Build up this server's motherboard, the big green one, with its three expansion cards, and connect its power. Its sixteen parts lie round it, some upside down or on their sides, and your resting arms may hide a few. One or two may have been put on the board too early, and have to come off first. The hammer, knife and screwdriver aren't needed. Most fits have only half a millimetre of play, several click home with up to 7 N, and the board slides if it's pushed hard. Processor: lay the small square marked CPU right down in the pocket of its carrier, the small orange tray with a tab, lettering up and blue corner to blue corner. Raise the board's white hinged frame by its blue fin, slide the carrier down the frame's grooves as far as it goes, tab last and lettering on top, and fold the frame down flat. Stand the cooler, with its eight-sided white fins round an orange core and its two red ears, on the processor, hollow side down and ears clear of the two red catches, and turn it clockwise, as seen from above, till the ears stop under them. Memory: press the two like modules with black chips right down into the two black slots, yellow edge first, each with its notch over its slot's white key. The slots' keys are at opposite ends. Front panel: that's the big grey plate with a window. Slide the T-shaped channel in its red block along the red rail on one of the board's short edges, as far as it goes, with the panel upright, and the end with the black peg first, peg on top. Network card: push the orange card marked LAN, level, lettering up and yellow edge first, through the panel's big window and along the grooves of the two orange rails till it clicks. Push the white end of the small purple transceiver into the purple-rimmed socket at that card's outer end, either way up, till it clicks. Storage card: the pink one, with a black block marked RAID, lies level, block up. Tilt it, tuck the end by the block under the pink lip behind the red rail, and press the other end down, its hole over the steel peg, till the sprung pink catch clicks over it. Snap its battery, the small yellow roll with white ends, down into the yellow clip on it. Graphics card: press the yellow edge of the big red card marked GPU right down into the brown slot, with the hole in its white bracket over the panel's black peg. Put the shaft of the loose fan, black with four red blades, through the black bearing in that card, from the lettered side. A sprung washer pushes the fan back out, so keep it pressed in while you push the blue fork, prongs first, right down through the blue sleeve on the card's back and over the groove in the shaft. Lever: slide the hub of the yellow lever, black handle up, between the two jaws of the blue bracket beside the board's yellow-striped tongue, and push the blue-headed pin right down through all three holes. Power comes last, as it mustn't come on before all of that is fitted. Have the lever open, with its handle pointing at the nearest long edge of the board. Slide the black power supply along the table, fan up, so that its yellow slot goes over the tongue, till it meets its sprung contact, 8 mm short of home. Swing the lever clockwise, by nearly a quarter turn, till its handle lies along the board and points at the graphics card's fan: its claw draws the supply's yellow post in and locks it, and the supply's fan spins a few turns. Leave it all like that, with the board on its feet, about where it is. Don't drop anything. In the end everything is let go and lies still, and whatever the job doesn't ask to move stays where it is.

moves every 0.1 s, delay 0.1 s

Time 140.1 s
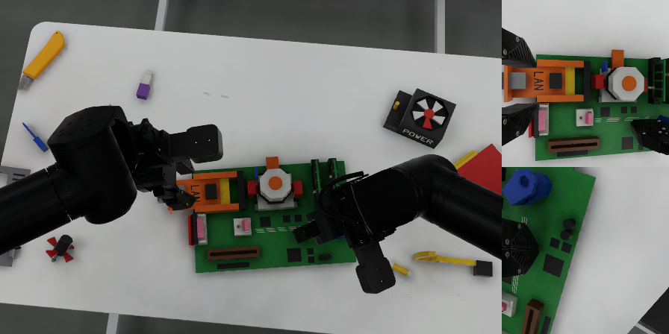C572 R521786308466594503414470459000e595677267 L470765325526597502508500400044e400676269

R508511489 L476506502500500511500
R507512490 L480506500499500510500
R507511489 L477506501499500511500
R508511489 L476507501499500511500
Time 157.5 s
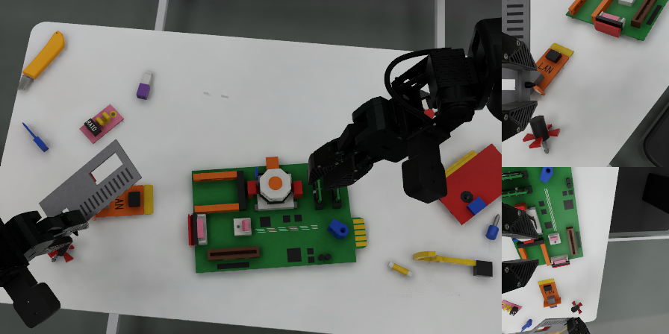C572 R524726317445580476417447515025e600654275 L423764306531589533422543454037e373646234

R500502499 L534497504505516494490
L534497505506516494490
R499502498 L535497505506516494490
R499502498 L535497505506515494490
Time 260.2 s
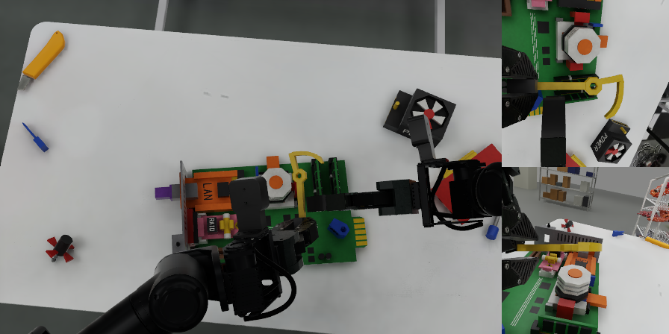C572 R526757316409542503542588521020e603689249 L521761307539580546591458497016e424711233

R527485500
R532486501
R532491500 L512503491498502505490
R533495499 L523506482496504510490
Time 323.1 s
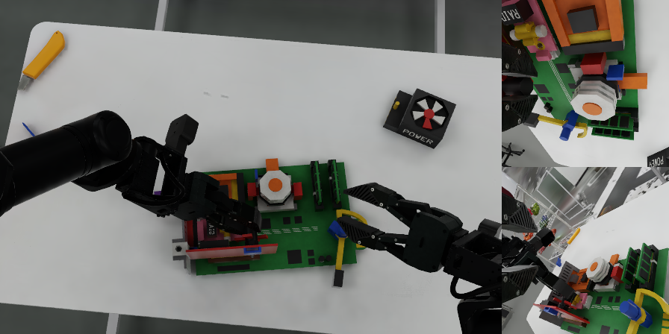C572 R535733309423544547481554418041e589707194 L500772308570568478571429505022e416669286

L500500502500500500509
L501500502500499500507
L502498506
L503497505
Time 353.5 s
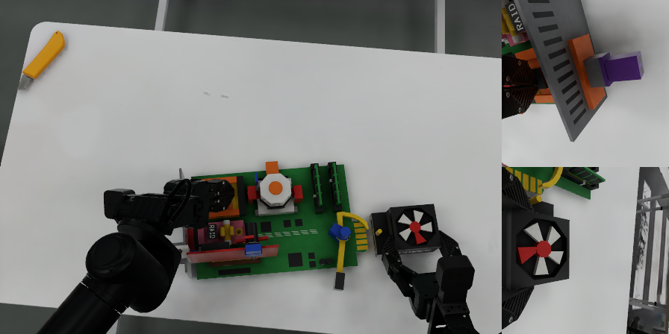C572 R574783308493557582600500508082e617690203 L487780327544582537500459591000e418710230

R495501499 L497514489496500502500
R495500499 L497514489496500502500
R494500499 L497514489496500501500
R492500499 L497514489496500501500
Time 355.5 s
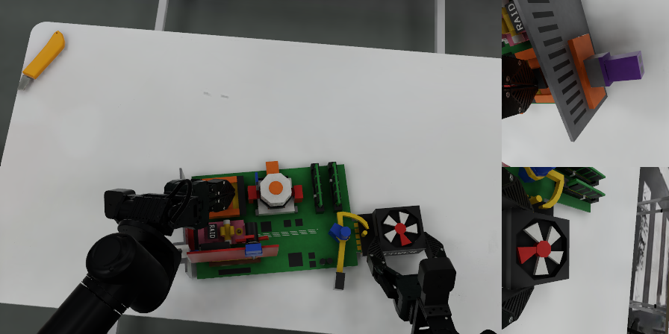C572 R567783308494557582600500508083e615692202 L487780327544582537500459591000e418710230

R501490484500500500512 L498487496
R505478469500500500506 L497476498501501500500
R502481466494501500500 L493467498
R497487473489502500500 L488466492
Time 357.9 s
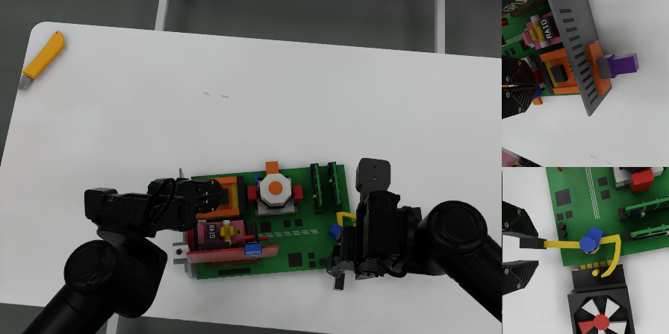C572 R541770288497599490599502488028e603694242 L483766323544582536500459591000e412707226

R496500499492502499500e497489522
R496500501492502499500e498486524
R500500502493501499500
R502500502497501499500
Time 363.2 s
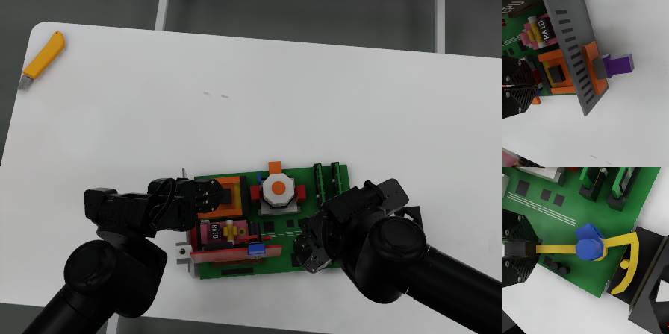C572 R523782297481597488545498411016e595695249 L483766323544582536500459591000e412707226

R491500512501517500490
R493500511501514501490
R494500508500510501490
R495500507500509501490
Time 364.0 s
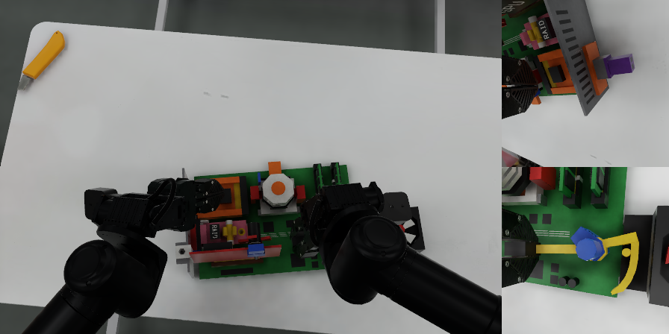C572 R521782304478598496513499401016e589699248 L483766323544582536500459591000e412707226

R496500505500506501490
R497500503
R497501501
R497501501
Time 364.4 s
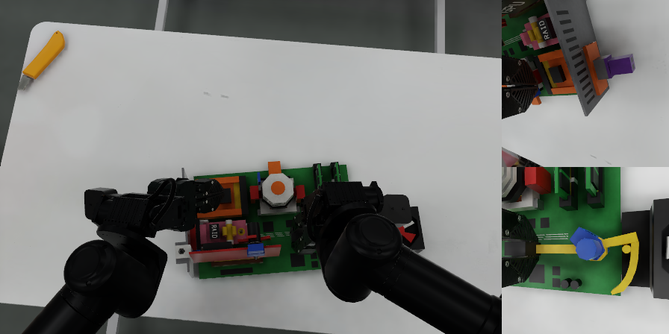C572 R520782305478597497507498400016e587700248 L483766323544582536500459591000e412707226

R497501501
R497501500
R498501499
R498501499
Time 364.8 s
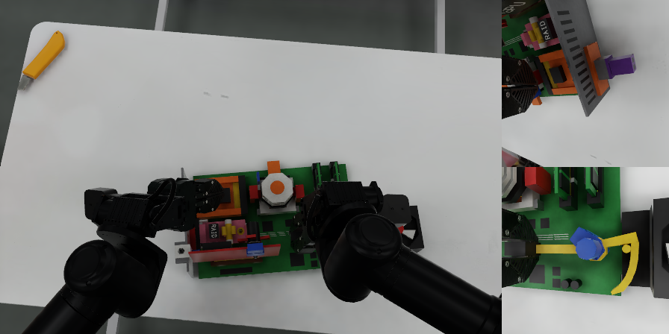C572 R520782305478597497507499400016e587700248 L483766323544582536500459591000e412707226

hold
hold
hold
hold
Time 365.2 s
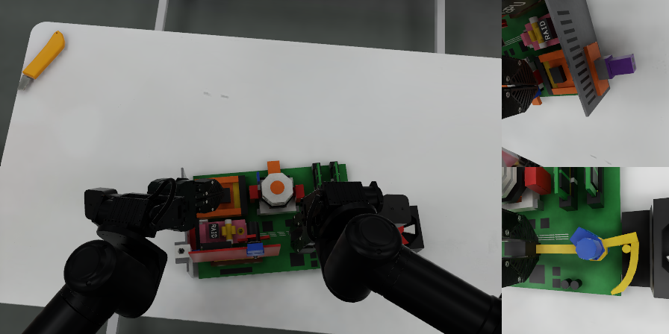C572 R520782305478597498507499400016e587700248 L483766323544582536500459591000e412707226

hold
hold
hold
hold
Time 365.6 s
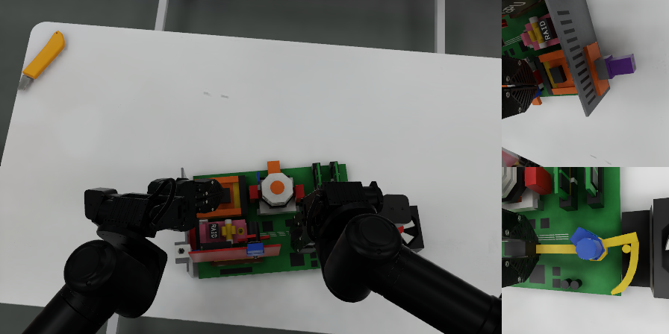C572 R520782305478597498507499400016e587700248 L483766323544582536500459591000e412707226

hold
hold
hold
hold
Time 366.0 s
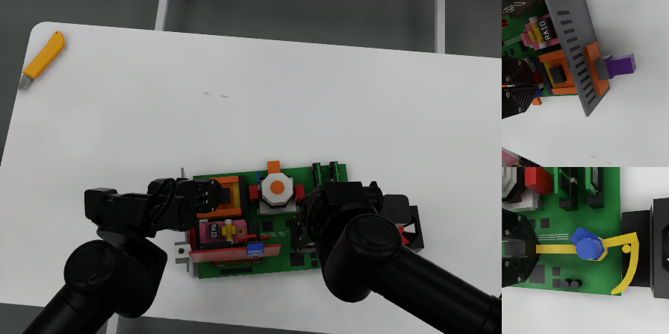C572 R520782305478597498507499400016e587700248 L483766323544582536500459591000e412707226

hold
R500500500
R501500501
R501500500500500500514
R501500500500500500513
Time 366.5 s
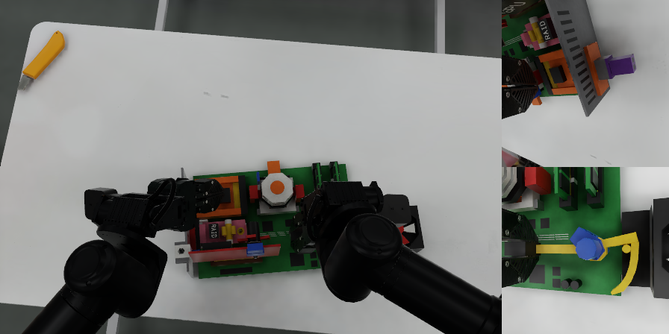C572 R520782305477597497507499400016e587700248 L483766323544582536500459591000e412707226

R501500500500500500510
hold
hold
hold
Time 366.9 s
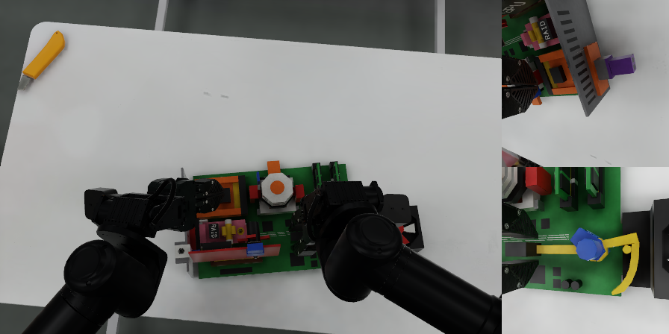C572 R520782305477597498507499400027e588700248 L483766323544582536500459591000e412707226

hold
R504484500
R508467501
R510452504
R511446505
R506466505
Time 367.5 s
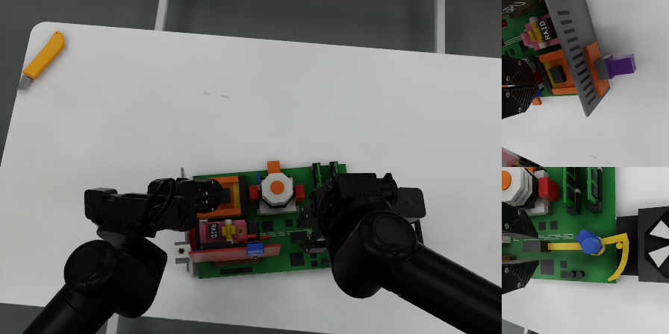C572 R524769305478597496507498400027e592697249 L483766323544582536500459591000e412707226

R502488504e505492506
Re502496504
hold
hold
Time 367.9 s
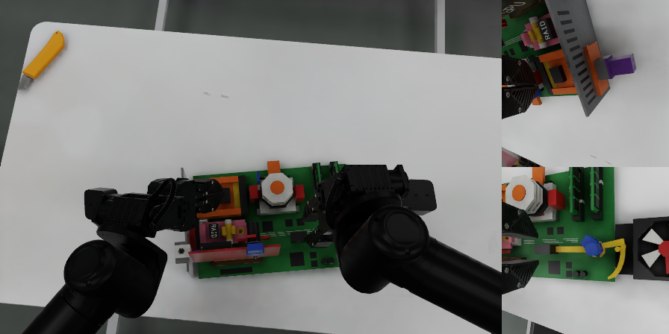C572 R524763306477597497507499400027e595694251 L483766323544582536500459591000e412707226

hold
hold
hold
hold
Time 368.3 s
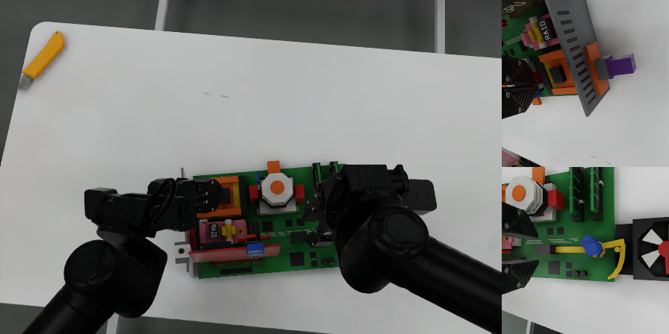C572 R525763306477597498507499400027e595693252 L483766323544582536500459591000e412707226

hold
hold
hold
hold
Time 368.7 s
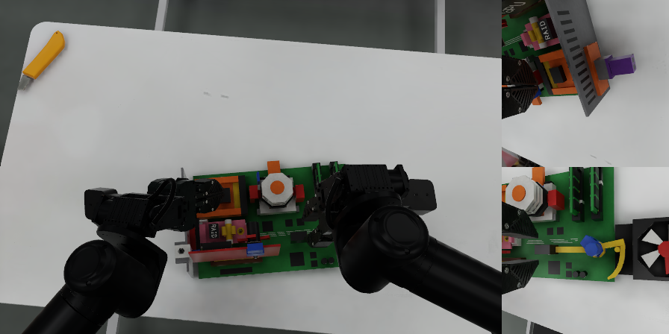C572 R525763306477597498507499400027e595693252 L483766323544582536500459591000e412707226

hold
hold
hold
hold
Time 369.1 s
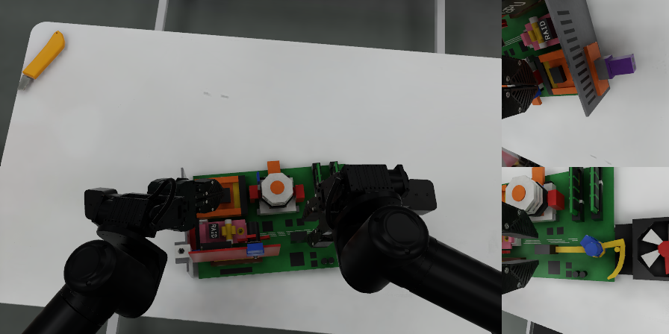C572 R525763306477597497507499400027e595693252 L483766323544582536500459591000e412707226

done
